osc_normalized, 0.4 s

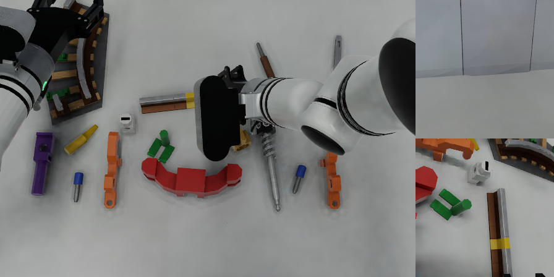R 444 -9 108, 46 32 -83, 86 7 50, 27. L 549 208 208, 92 -20 -34, -21 -98 0, 63. Camera 110 14 790, 35 0 -93, 0 -100 0

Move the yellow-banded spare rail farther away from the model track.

[-0.016, 0.031, -0.012, -0.031, -0.013, 0.033, 0.16, 0.000, 0.000, 0.000, 0.000, 0.000, 0.000, -1.00]
